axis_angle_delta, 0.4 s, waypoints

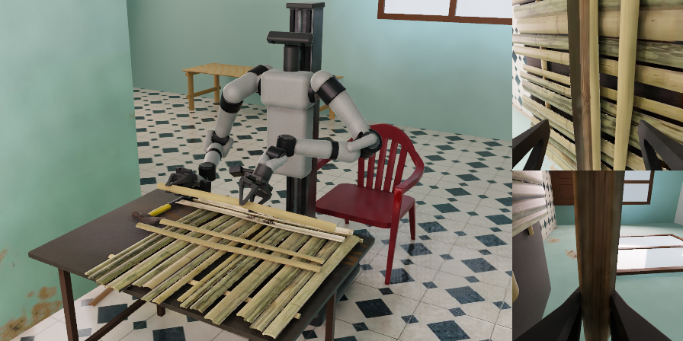R 500 -211 142, 99 -2 10, -10 1 99, 21. L 502 85 138, 61 -18 -77, -78 2 -62, 73. Camera 1899 820 831, -84 -42 -34, -45 89 0

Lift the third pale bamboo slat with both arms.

right position: -0.1 -0.1 -0.1; rotation: 0.64 0.07 -0.76 0.5; gripper: 1.4
left position: 0.1 -0.1 0.0; rotation: 0.08 1.00 0.05 15.9; gripper: 4.4
